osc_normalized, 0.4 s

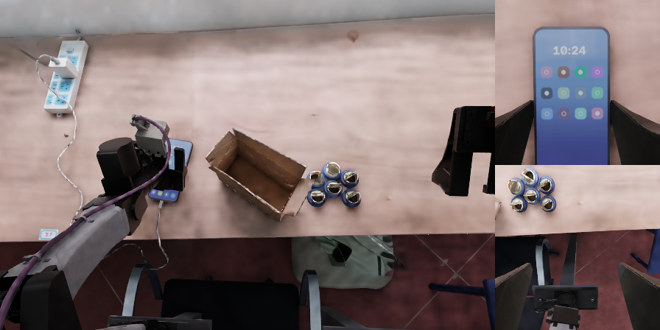R 274 -272 303, 47 1 -88, -1 -100 -2, 87. L 380 247 19, 72 -13 -68, -17 -99 1, 77. Camera 139 -1 706, 34 8 -94, 4 -100 -7

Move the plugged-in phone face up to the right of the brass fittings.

[0.000, 0.000, 0.000, 0.000, 0.000, 0.000, -1.00, 0.127, 0.000, 0.409, -0.011, -0.124, 0.032, 0.17]
